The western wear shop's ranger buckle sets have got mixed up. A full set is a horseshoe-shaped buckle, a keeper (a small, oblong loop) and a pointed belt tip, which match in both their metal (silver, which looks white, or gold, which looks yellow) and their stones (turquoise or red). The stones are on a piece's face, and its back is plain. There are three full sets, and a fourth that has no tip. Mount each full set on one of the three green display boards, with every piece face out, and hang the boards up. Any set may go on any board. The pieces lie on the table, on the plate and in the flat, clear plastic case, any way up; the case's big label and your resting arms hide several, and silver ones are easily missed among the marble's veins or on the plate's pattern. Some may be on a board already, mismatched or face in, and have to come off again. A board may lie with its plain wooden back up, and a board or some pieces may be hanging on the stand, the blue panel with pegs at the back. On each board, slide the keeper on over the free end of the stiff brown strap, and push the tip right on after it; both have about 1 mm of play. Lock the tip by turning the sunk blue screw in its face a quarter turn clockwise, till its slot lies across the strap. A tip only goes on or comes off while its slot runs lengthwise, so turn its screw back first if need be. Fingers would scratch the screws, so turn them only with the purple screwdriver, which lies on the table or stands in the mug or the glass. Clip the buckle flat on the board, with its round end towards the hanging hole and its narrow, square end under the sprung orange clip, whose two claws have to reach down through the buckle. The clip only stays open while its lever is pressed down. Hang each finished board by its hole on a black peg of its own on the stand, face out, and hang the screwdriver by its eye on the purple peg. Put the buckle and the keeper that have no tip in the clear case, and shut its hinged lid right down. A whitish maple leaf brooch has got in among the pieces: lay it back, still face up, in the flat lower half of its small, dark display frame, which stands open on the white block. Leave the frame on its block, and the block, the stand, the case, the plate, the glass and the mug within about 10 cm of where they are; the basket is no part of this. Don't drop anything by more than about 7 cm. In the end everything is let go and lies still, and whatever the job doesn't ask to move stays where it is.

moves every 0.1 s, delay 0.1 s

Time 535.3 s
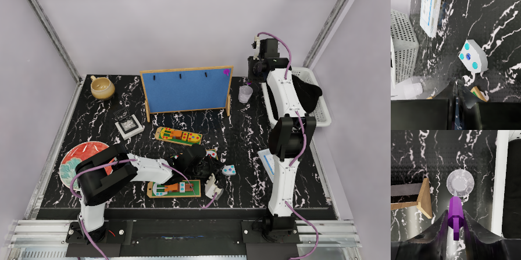C557 R567676430496571570600501505017 L535707342587548509459582461000

R507501514505503498490 L499505498
R505501512504502498490 L499505499
R504499508503501499490 L499505499
R503498504 L499505498
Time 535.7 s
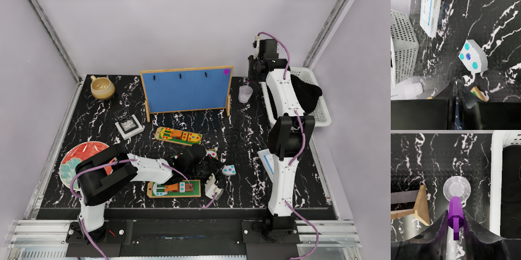C557 R568677433499569573600499503017 L535707342587548509459582461000

R502496502 L499504499
R501496500 L499503499
R500498499 L499502499
R499498498 L499502499
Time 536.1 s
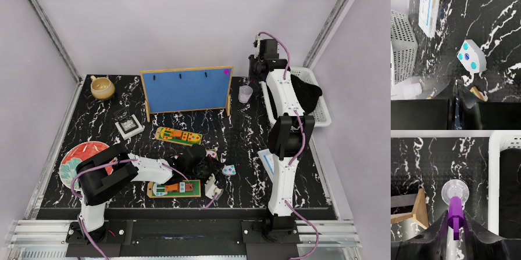C557 R569677435499568574600499502017 L535708342587549509458582461000

R499498498 L499502499
R499498498 L499502499
R499498498 L499502499
R499498498 L499502499
R499498498 L499502499
R499498498 L499502499
R499499498
R500499498
R500499498
R500498498
R500499499
R501498503504503499490
R503497508508506498490
R502505507511510498490
R500508506514514498490
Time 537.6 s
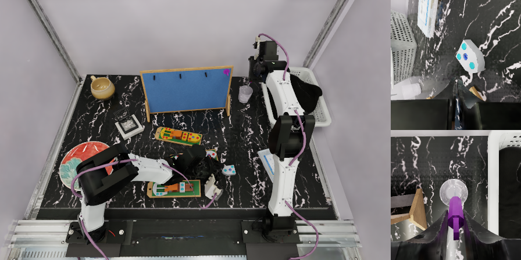C557 R570679435502567574600498500017 L535708342587549509458582461000

R496513503515516499490
R490513502515516500490
R488512504514514501490
R491511504512512502490
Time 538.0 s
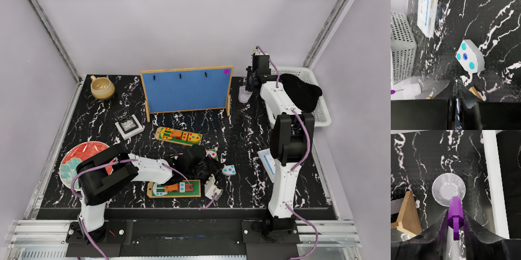C557 R570689431513564576599495488017 L535708342587549509458582461000

R495508507510509502490
R497507507508507502490
R497506510507505502490
R496511510505503501490
